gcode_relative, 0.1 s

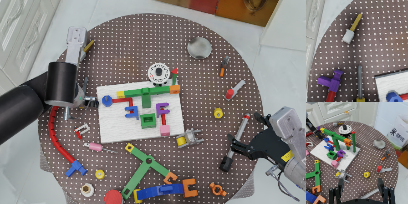R 371 -191 195, 63 55 -54, 66 -75 0, 69. L 461 201 18, 17 0 -99, -1 -100 -1, 16. Camera 123 -6 1075, 32 2 -95, 6 -100 0

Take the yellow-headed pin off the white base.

T1 G91 G1 X0.0 Y0.0 Z0.0 A0.0 B0.0 C0.0 S66.5
T2 G91 G1 X0.0 Y0.6 Z0.4 A0.0 B0.0 C0.0 S0.0
